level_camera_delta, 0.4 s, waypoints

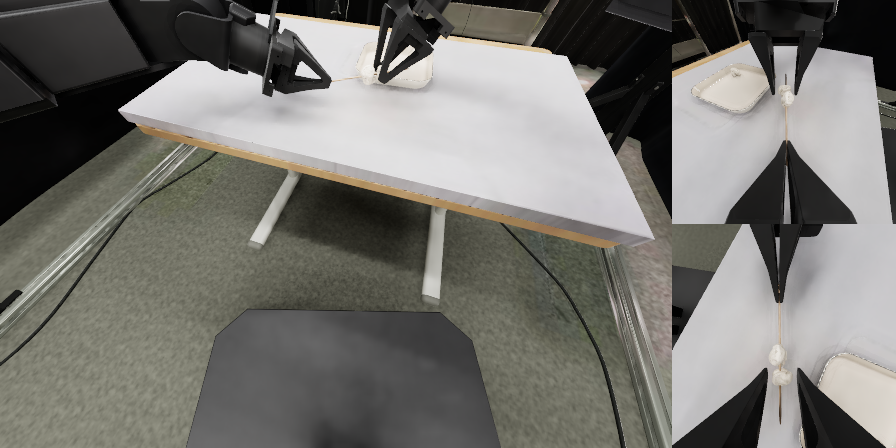R 78 172 395, -47 88 -8, -15 1 99, 33. L -19 181 376, 88 45 15, 17 -1 -99, 1. Base. Camera 226, 1 86 51, 100 -1 0

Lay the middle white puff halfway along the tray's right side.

R500500500500500500488 L500500500500500500499 B500500500
